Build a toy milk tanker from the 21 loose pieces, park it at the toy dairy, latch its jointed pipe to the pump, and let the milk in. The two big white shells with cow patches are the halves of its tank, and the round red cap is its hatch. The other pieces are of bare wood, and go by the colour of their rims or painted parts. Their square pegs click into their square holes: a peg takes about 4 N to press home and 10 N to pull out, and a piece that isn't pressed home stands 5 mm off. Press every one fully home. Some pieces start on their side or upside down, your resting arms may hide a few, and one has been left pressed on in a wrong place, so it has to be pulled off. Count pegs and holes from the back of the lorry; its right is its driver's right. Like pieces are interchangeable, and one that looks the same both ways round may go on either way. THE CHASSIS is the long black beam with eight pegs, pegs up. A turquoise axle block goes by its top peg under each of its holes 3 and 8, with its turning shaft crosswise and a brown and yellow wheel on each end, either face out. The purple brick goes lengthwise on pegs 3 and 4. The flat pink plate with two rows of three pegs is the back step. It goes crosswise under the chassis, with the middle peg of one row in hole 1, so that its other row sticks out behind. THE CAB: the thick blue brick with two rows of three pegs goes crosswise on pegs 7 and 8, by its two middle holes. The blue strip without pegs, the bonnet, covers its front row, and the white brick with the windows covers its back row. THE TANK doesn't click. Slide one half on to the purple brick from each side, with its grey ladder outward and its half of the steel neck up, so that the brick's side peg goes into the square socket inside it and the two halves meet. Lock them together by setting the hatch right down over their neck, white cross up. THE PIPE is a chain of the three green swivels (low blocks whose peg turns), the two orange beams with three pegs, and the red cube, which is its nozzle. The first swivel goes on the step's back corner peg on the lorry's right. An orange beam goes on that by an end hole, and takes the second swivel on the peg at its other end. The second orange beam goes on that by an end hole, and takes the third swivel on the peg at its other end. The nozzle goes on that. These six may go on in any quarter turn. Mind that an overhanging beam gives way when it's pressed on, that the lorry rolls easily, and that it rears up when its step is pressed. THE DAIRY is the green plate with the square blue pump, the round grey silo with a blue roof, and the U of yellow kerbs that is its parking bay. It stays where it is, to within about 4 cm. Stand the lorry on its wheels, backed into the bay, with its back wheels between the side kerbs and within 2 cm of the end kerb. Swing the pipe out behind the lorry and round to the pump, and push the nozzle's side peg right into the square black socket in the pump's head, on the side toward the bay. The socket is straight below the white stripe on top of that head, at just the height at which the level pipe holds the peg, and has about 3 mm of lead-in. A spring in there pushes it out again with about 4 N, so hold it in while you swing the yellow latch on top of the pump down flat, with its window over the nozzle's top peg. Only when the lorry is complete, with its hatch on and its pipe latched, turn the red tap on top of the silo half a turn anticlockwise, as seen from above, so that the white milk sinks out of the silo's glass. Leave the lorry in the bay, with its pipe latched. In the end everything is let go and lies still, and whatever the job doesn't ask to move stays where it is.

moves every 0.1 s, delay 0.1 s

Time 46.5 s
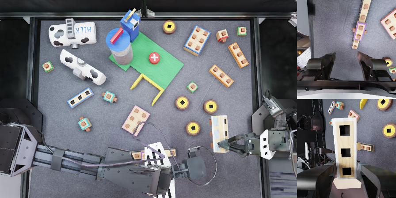C583 R549651239423564501436423498031 L513671212526595481470526592053

R479505498500500508490 L500457470465471459500
R466511493493495512490 L487459492465469462500
R472510496492495510490 L487466501477481474500
R470509495487494512490 L481467508477481475500
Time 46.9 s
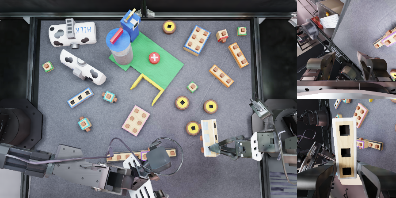C583 R539653237416554494446416500031 L512663206569566469462569562053

R476508495488494511490 L487475505484487483500
R460507500495497516490 L475471519480482477500
R470503501499500513490 L480476516487488483500
R484500499500502509490 L489478509493493488500
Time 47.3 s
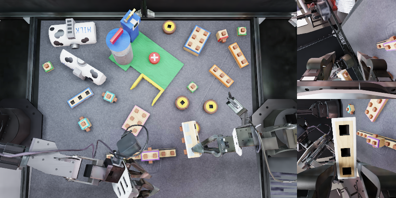C583 R528657235410541485458409500031 L505659212586545474467586539053

R496496497499505505490 L497484501498498494500
R500497498499507501490 L498486499499499496500
R503501499499508498490 L499484498499499496500
R482506497505513505490 L481479516488488485500
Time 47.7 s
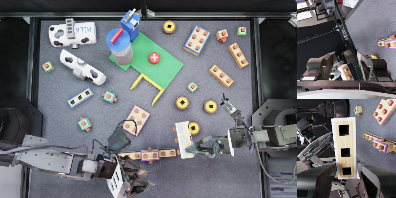C583 R527656234408537488463407497031 L504659213587543475468587537053

R481509497504512505490 L481481515488488486500
R469508496502509511490 L470477526487486481500
R473501499500504511490 L478483519491491486500
R460501497502500517490 L468480529489488482500
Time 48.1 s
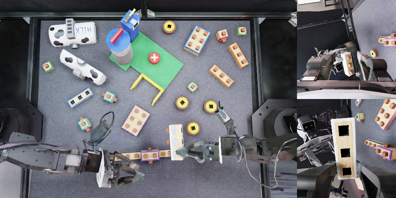C583 R519661232405530499470405499031 L496656221596525486478596519053

R452501494501500521490 L460485537487486480500
R447503494501500524490 L452488545485483478500
R457498494501499520490 L468510530491489484500
R469496497501499515490 L485530514496494490500
